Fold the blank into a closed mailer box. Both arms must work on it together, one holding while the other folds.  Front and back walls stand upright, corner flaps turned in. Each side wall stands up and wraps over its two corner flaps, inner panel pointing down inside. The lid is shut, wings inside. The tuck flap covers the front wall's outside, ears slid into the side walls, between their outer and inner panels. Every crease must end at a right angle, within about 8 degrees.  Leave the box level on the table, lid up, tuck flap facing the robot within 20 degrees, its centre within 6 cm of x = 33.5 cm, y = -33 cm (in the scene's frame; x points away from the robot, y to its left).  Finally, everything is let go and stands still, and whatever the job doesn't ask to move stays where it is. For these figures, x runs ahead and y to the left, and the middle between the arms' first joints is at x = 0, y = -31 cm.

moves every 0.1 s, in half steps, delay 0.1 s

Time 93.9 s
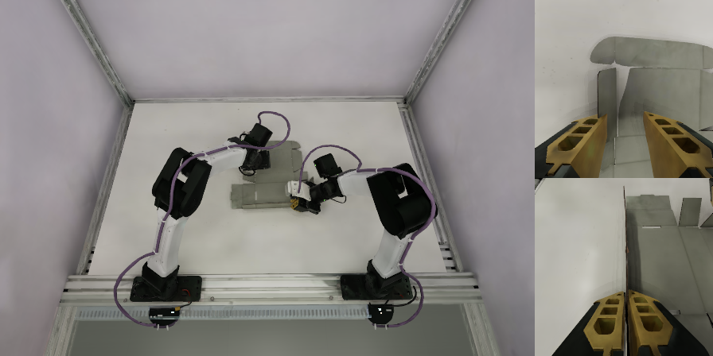C561 R520735354432573498497501600001 L488739398508590543599488506043

L477510492498498529488
L478512494500498517488
L479512496500498511493
L478516494499498509490
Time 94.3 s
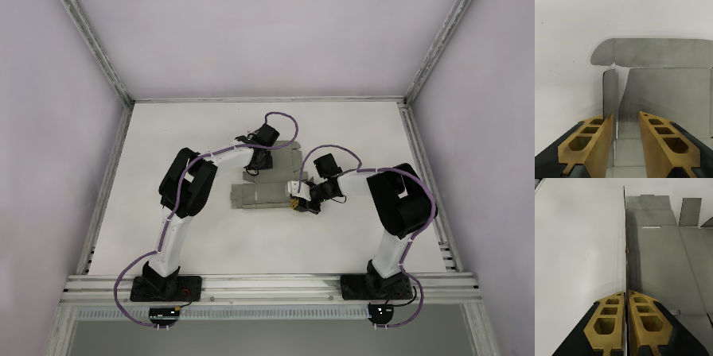C561 R520735354432573498497501600001 L488739399500590544600497506032

L478522494499500509490
L479516491497500510495
L478510489494500511500
L478510489494500511500
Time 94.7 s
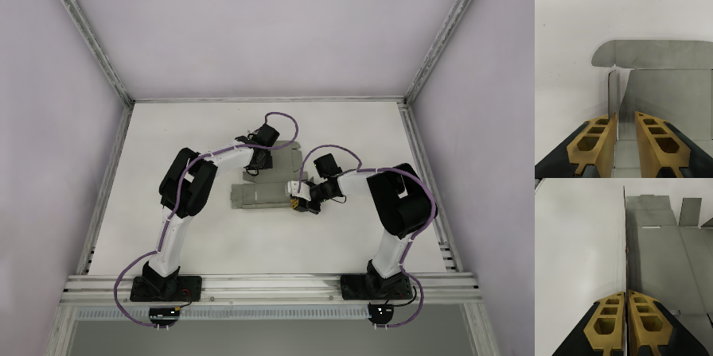C561 R520735354432573498497501600001 L487739399500590545600498506022

L478510489494500511500
L479506491495500509500
L481504490497500508500
L482504492497500508500
